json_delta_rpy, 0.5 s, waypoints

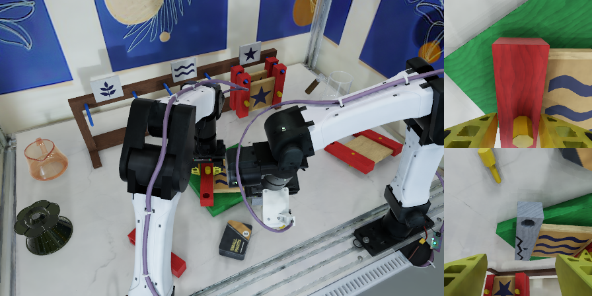R 171 -25 117, 40 -17 -90, 33 95 -3, 56. L 318 66 59, 0 -1 -100, -39 -92 1, 32. Camera -200 257 693, 65 -29 -70, -41 -91 0

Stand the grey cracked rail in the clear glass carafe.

{"right": {"position": {"x": 15.5, "y": 8.4, "z": -15.4}, "rotation": {"roll": -0.3, "pitch": -3.8, "yaw": -3.6}, "grip": 0.61}, "left": {"position": {"x": 0.2, "y": -0.2, "z": 0.0}, "grip": 0.28}}
